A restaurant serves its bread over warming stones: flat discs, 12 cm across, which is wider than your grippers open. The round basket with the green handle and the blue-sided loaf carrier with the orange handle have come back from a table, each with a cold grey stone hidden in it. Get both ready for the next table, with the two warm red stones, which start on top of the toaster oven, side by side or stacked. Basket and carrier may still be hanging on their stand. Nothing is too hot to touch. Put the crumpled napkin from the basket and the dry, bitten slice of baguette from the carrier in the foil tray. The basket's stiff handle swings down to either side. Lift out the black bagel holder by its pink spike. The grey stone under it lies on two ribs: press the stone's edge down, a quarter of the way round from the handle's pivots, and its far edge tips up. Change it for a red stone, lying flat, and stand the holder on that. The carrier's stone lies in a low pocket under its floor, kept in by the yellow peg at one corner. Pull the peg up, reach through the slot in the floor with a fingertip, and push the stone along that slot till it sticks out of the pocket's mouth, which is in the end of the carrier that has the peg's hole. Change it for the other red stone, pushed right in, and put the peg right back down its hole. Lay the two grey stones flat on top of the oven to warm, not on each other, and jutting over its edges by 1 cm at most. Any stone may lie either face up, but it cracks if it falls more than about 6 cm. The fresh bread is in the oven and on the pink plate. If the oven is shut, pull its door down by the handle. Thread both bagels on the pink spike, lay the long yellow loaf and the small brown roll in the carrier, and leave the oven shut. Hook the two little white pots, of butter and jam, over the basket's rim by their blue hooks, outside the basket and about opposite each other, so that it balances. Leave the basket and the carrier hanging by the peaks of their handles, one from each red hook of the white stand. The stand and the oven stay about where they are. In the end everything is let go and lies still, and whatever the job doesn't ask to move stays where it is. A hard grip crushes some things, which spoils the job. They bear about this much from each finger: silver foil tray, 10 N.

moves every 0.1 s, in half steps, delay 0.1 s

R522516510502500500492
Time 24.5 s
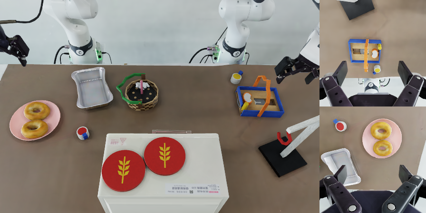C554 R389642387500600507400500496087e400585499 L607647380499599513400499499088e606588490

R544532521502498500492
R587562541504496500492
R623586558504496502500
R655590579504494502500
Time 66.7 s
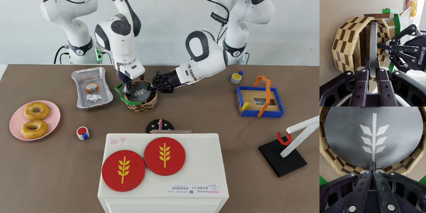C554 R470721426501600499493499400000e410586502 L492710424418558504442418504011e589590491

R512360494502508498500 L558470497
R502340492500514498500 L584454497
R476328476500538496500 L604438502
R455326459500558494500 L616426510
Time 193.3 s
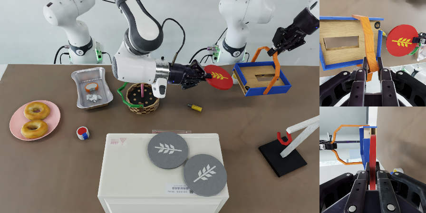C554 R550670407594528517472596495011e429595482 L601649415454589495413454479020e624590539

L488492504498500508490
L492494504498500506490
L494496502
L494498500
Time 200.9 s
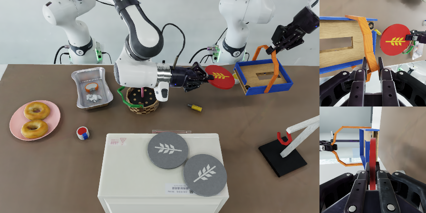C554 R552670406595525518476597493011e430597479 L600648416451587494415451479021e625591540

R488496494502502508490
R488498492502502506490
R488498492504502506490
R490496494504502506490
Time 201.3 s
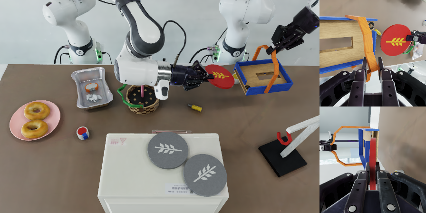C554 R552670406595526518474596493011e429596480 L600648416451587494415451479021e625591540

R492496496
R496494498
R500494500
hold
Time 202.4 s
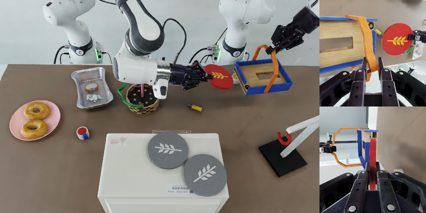C554 R551669405594528517472596495011e429596481 L600648416451587494415451479021e625591540

L496496498496498522490
L490496498496498524490
L488496500494496524490
L486496500496498520490
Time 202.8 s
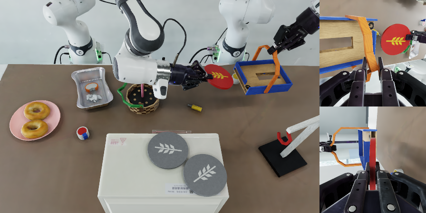C554 R551669405594528517472596495011e429596481 L601648416446584493418446479021e625591540

L486496500496498516490
L486496500494498512490
L484494500494498512490
L484494500494498510490
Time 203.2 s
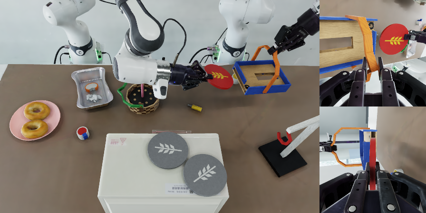C554 R551669405594528517472596495011e429596481 L600648416443582493420443479021e626591540

L488496500496498508490
L492496502496498506490
L494494504
L496494504
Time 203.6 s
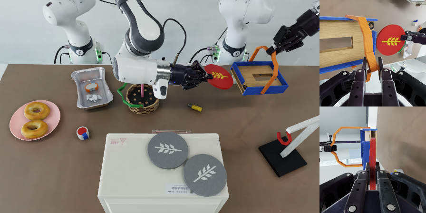C554 R551669405594528517472596495011e429596481 L599648415441580491422441479021e626591541

L498496504
hold
hold
L498502496
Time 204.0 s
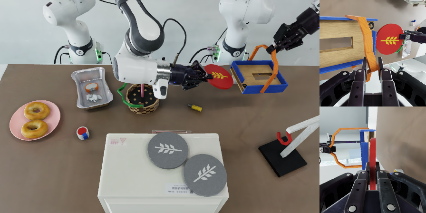C554 R551669405594528517472596495011e429596481 L599647416440579490423439480021e627592542

L498502496
hold
hold
hold
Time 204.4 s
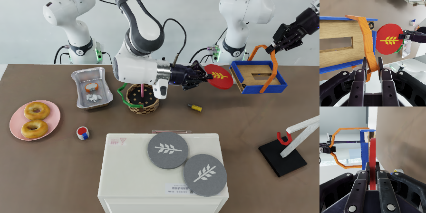C554 R551669405594528517472596495011e429596481 L599647416440579490423439480021e627592542

L502502498
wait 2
R508502498
R516500498
R526500496
R534500495
R536498493
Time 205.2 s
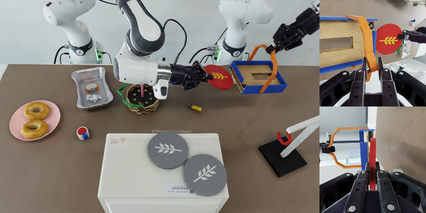C554 R552670406594529518472596495011e430596480 L599647416440579490423439480021e627592542

R538498491
R530496491
R524496492
R518494492
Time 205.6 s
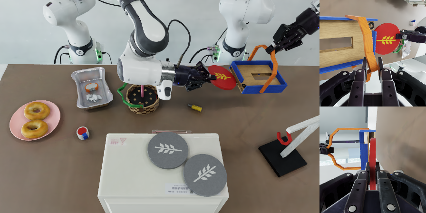C554 R554671406594529518472596494011e431597479 L599647416440579490423439480021e627592542

R516494494
R514492494
R514492494
R514494496 L502498498
R512498496 L502498498
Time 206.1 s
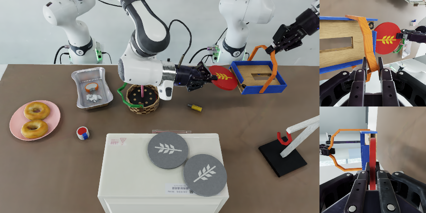C554 R555670405594529518472596494011e432598479 L599647416440579490423440479021e627592542

R508500500
R506498500
R504498500
R504498502 L498496500
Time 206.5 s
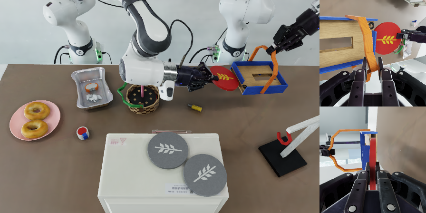C554 R556670404594529518472596495011e432598479 L599647416441580490423440479021e627592542

R504498502 L498496500
L498496502
L498498502
L498498502
L498498502
L498498502
L496498502
L496498502
L496498502
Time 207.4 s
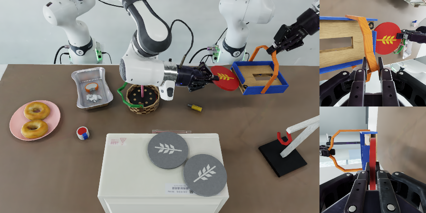C554 R556670404594529517472596495011e432598479 L600647415441580490423440479021e627592542

L496500502
R502498500 L496500502
R506498498498500498490 L494500502
R508500498500500496490 L494500502
R510502498500500494490 L494500502
R512504498498498492490 L494500502
R512504500498498490490 L494500502
R512502500498498490490 L494500502
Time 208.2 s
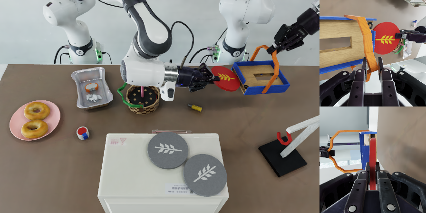C554 R558671405595527517474596496011e433599478 L600647416441580490423440479021e627592542

R512500500498496490490 L494500502
R510496500496496492490 L494500502
R508494498496496492490 L496500500
R506490498496498494490
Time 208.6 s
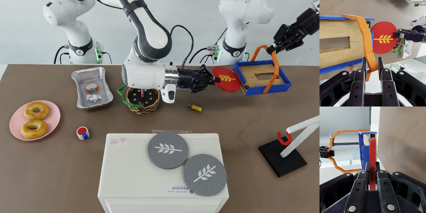C554 R558673405595524517476597497011e434600478 L599647416441580491422440479022e627592542

R504490498496498494490
R504488498496498496490
R504488498496498496490
R504488498
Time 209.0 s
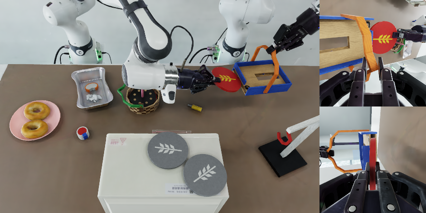C554 R559672405596524517477597496011e434600477 L599647416440579491423440479022e627592542

R496496494 L508506500
R494496492 L510508500
R494496492 L510508500
R494496492 L510508500
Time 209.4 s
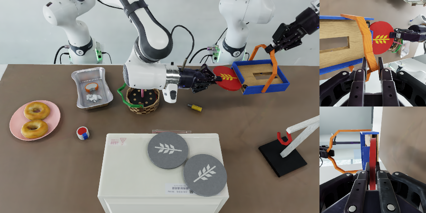C554 R560672405596523518478597495011e434600477 L598646416439579491424439479022e627592542

R494496494 L510508500
R494496494 L510508500
R494496496 L510508502
R494498498 L510508502
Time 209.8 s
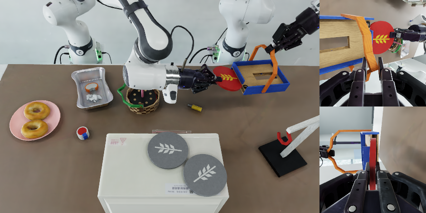C554 R560672405596523518478597495011e434600477 L598646415439579490424439479022e627592542

R496498500 L510508502
R496498502 L510508502
L510508502
L508506502
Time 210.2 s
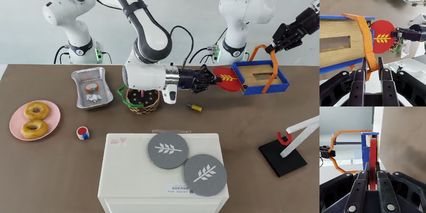C554 R559671404596522517478597494011e434600477 L598646416440579490423439479022e627592542

R498500504 L506504500
R498500504
R498500504
R498500504
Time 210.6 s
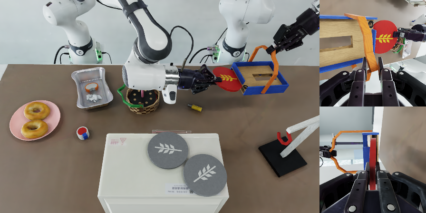C554 R559671404596522517478597495011e434600476 L599647416440580491423440479021e627592542

R498500504
R498500504
R498502502502498496490
R500506502502498492490
R500510500502496486490
R504514498502498482490
R510520496500498480490
R516522496500500478490
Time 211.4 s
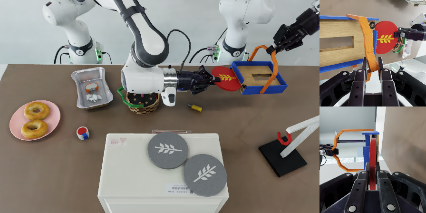C554 R558672404596517520483599496011e435601475 L599647416440580491423440479021e627592542

R524524498500502476490
R532526501500502476490
R538524501500502478490
R540522501498502482490
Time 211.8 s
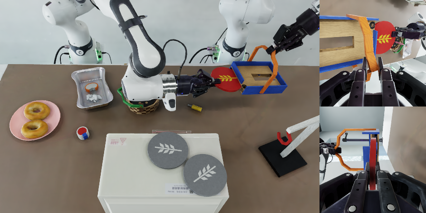C554 R560674405597507522493600498011e436604472 L599647416440580491423440479021e627592542

R534518497498504486490
R526512492498504490490
R518510490498504492490
R514508490498504494490
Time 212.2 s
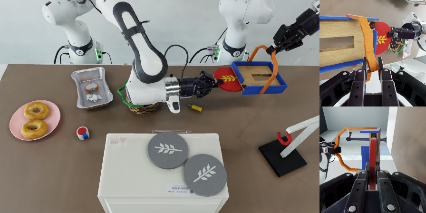C554 R563676406597504522496600499011e438606470 L599647416441580491423440479021e627592542

R512506490498504494490
R512508490498504494490
R510506492498504496490
R510506494 L498498502
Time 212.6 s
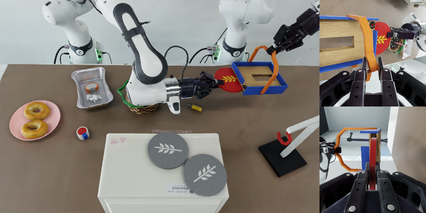C554 R563676405598503521498600498011e438607470 L599647415441580490423440479021e627592542

R508504494 L496498504
R504502496 L494498504
R504502496 L494498504
R502502496 L492498504
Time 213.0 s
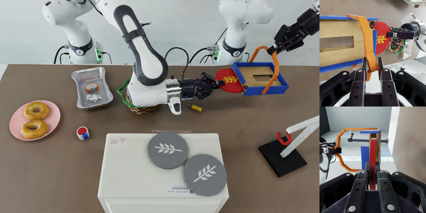C554 R564676405598502521499600498011e439608469 L600647415441580490422440480021e627592542

L492498504
L492498504
R514502496 L492498504
R526504496498502500490 L492498504
R540504501 L492498504
R548504507498502502490 L494498504
R550502511 L494498504
R550502515498500506490 L496498502
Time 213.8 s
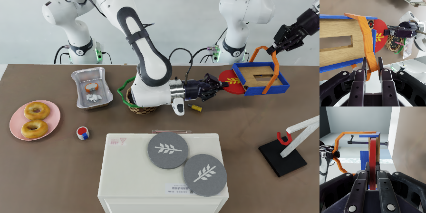C554 R569677404598502519499600497011e441610468 L599647416441580491423440480021e627592542

R536500513 L496498500
R522500510
R510500508
R502500506
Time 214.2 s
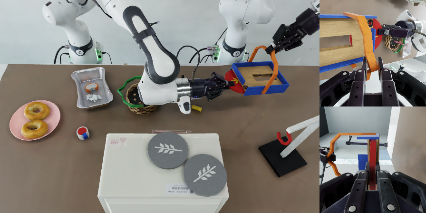C554 R573677405598503518498600496011e443611468 L599647416440580491423440480021e627592542

R500500506502498502515 L504500498
R500500506502498502515 L504500498
R500500506502498502515 L504500498
R498506506502496504507 L504498496
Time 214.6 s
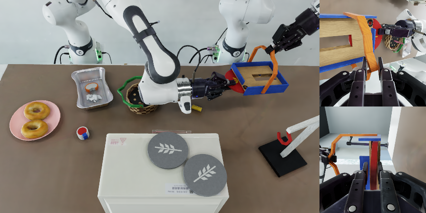C554 R575675405598502518499600496026e443611468 L598648416440580492423440480021e627592542

R478512510500498510500 L508494494
R462512509498498514500 L508494494
R444510513496498518500 L508494494
R430504519496498522500 L508494494
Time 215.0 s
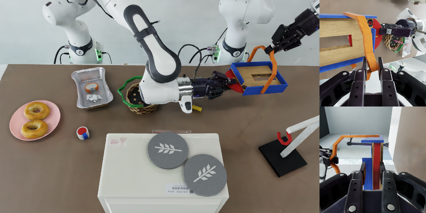C554 R574676404598503518497600497026e442610469 L598648416440579492423440480021e627592542

R424500523496498522500 L508494494
R424498527496498520500 L508496494
R438502529496498516500 L506496496
R450508527498498514500 L506498498
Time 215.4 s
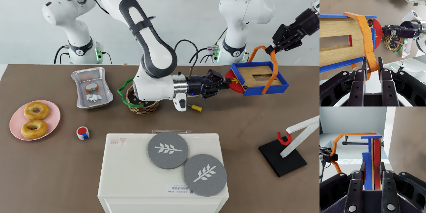C554 R568674404598509518491600496026e440607471 L599647416440579491423439480021e627592542

R462512525498498512500
R468514521498498510500 L502502502
R470514519498498510474
R470512519498498510474
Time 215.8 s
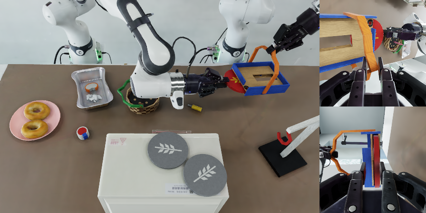C554 R566674405598511518490599496025e438605473 L599647415440579490423439480021e627592542

R474508518498498508475
R480504514500500504490
R500504510
R518508508
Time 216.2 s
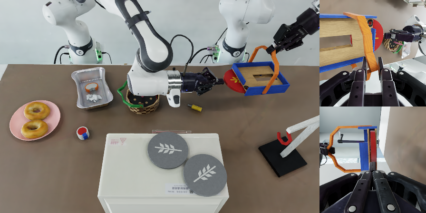C554 R563675407597514518487599495000e437603474 L599647415440579490423439479021e627592542

R536510507
R550510507
R558510503
R566510497
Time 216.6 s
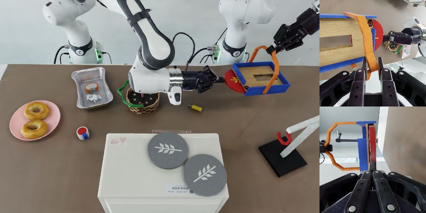C554 R565676410597516519485599495000e437602475 L599647415440580490423440479021e627592542

R572510491
R576512487
R574516485
R572516483502502494500
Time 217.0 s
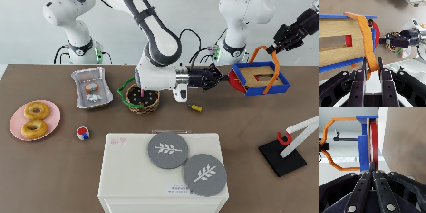C554 R570676413597517520484598494000e439603476 L599647416441580490423440479021e627592542

R558514479502502494500
R548510477502504494500
R540508475502504494500
R534506477502504494500
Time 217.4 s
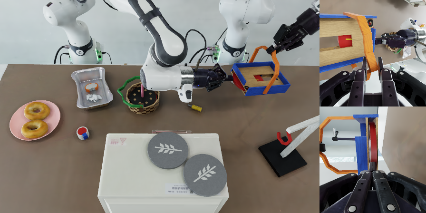C554 R574677413596518520483598494000e441605475 L599647416441580490423440479021e627592542

R534506479502504492500
R534506479502502492500
R530506481502502494500
R524504480
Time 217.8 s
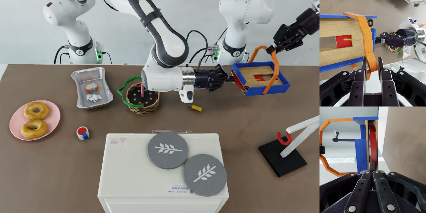C554 R576678412597516519484599495000e443607474 L599647416441580490423440479021e627592542

R516500484
R508494490
R502490496
R500490502 L496500500
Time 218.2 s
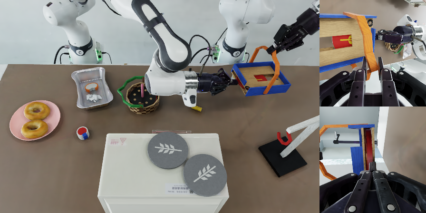C554 R578679410597515519485599495000e444609472 L600647416441580490423440479021e627592542

R498490504 L496500500
R498494506 L496500500
R498494506 L496500500
R498496506 L496500500
R498496506 L496500500
R498496506 L496500500
R498496506 L496500500
R498496506 L496500500
R498496506 L496500500
R498498506 L496500500
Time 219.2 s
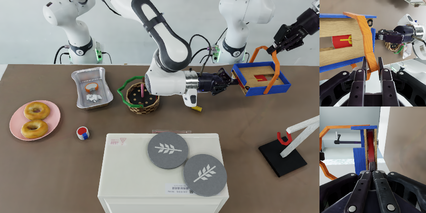C554 R579678410597515519486599495000e444609472 L600647416441580490423440479021e627592542

R498498506 L496500500
R498500506 L496500500
R496500506 L496500500
R496500506 L496500500
R474498500 L496500500
R454494495
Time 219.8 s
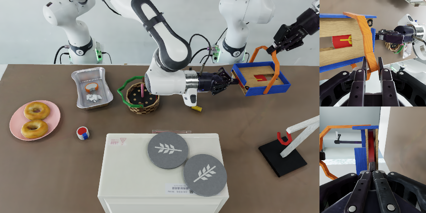C554 R578678410597515519486599495000e443608472 L599647416441580491423440479021e627592542

R424490489
R398486482
R398492480 L510528492500504494490
R404496482 L514552486502504492490
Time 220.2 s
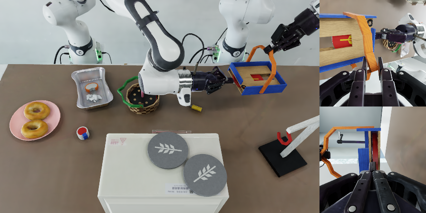C554 R570675408598512518488599495000e440605473 L597647416439579492424438480021e627592541

R432504493 L514594474504508488490
R456512499500498506500 L515626462506510484490
R472516502500496506500 L515648452508512480490
R478518500498496506500 L515656448508514478490
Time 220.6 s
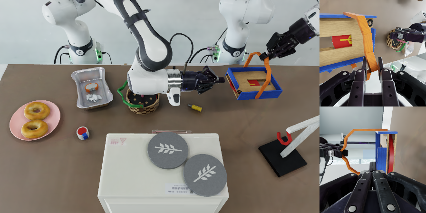C554 R564673407598512517489599496000e436602474 L595660415440580496422441482021e626590536

R480516498498496506500 L517638450508512480490
R480516496498496506500 L519616456506510482490
R482512496 L521588466504506488490
R486508496 L520568474502504492490
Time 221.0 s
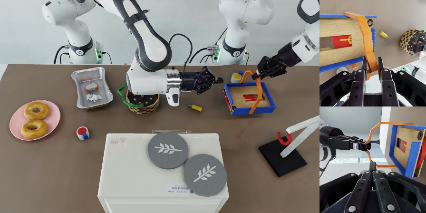C554 R562675407597514519487599494000e435602474 L595678410446584503417447485021e622587524

R492502498 L522554480500502494490
L522550484
L520544488
L520542488
